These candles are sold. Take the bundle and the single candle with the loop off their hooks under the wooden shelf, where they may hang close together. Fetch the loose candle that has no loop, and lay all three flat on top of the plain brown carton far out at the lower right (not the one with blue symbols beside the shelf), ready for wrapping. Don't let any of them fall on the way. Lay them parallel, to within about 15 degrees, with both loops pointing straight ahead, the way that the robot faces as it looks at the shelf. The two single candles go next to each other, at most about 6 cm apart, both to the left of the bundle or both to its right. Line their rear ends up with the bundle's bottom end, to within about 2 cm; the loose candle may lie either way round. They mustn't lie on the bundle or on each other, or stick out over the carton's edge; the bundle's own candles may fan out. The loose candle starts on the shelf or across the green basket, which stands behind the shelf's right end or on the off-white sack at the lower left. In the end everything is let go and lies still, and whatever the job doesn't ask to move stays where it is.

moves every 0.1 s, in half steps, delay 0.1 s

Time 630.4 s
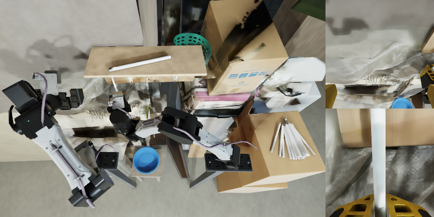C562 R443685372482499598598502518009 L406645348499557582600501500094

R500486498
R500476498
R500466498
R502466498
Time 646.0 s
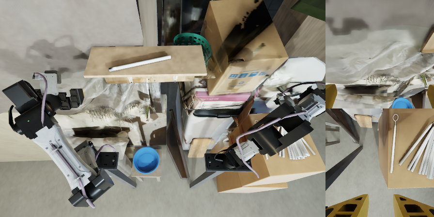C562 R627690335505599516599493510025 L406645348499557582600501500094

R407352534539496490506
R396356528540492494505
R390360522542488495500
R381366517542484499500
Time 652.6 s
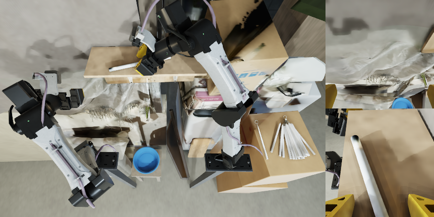C562 R474619359418557505509504600056 L406645348499557582600501500094

hold
R500502500502500500494
R500502500502500500494
R502504500500500500488
R504504500498500498488
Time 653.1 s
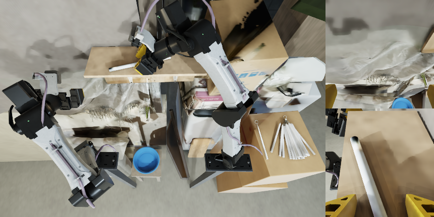C562 R474619360418557506509502600048 L406645348499557582600501500094

R504504500498500498488
R502502502498500500488
R500502502500500500488
R500502502498500500488
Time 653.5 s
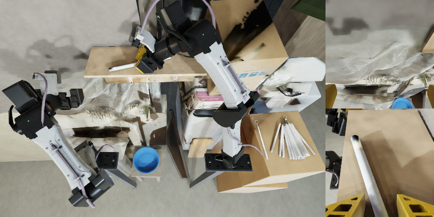C562 R474619360418557506509502600030 L406645348499557582600501500094

R502502500496500500488
R502502498496500500488
R500502498496500500489
R500502498496500500491
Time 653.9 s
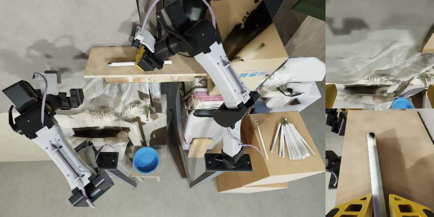C562 R474619360418557506508501600014 L406645348499557582600501500094

R500500498498500500493
R500500498498500500495
R500500498498500500495
R500500498498500500504
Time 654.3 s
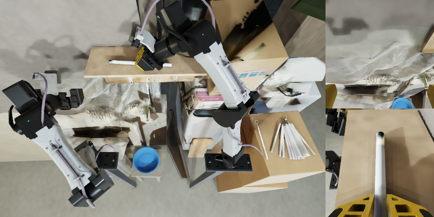C562 R474620360418557506508502600011 L406645348499557582600501500094

hold
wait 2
R504492498500500502500
R508482499500500504500
R514464496501500508500
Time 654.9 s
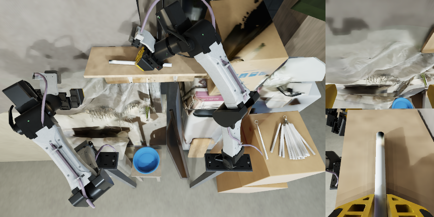C562 R474619359418558506509503600011 L406645348499557582600501500094

R518446498504500514500
R536436512504502520500
R556434518502502522500
R595436524498506522500
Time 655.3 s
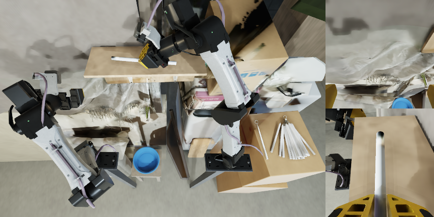C562 R479614359416554505510505599011 L406645348499557582600501500094

R625432518499506526500
R649432504501508528500
R654434489506508532500
R643450482510508533500
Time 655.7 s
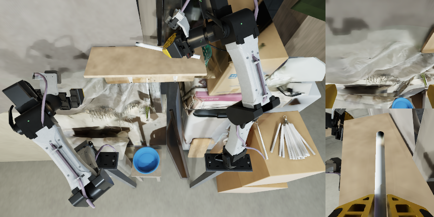C562 R501609365413548511520516597011 L406645348499557582600501500094

R633468483511510531500
R623490480513512531500
R615500481517516528500
R610514478519520528500
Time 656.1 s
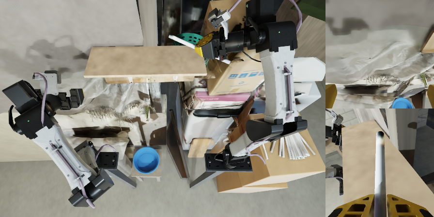C562 R527608365409535523532521592011 L406645348499557582600501500094

R606522478523522526500
R606538480523526524500
R607550484526530519500
R609566488528536515500
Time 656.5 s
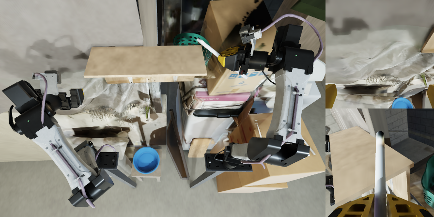C562 R547617363412523542547524585011 L406645348499557582600501500094

R610574490529538511500
R610584490527540505500
R610588490524542499500
R608594490523542493500
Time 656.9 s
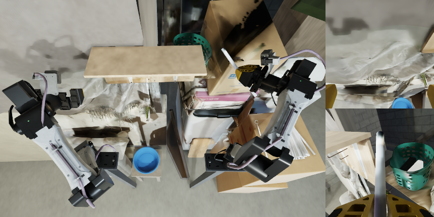C562 R568634361426513566567525570011 L406645348499557582600501500094

R607596488519542488500
R607600484513542487500
R609602484508542481500
R611608484502540480500
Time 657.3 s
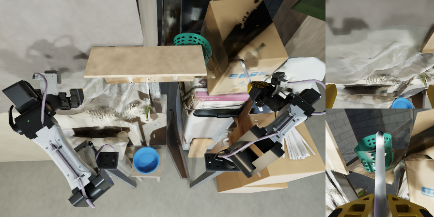C562 R587652359447511584584521550011 L406645348499557582600501500094

R610612480496540480500
R612620476488538479500
R612622472482536480500
R612626472475530477500
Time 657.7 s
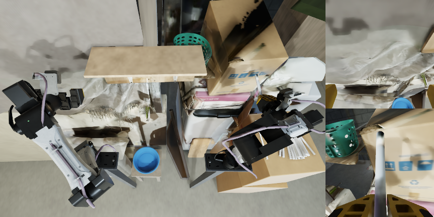C562 R606671355468516593594518529011 L406645348499557582600501500094

R611628470471528477500
R609632466469524477500
R609634464468522479500
R605636464468518479500
